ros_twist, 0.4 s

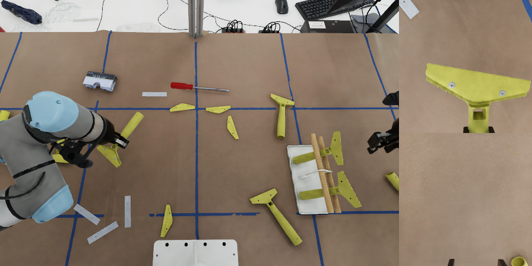R 385 -594 114, -19 -4 -98, 3 -100 3, 53. L 433 248 108, 17 -9 -98, 52 85 1, 23. Camera 188 6 779, 36 -2 -93, -2 -100 2

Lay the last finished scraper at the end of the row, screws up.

right_twist: {linear: {x: -0.146, y: -0.176, z: -0.033}, angular: {x: 0.03, y: 0.14, z: 0.65}}
right_gripper: {position: 0.052}
left_twist: {linear: {x: 0.023, y: 0.170, z: -0.114}, angular: {x: -0.07, y: -0.15, z: 1.00}}
left_gripper: {position: 0.000}
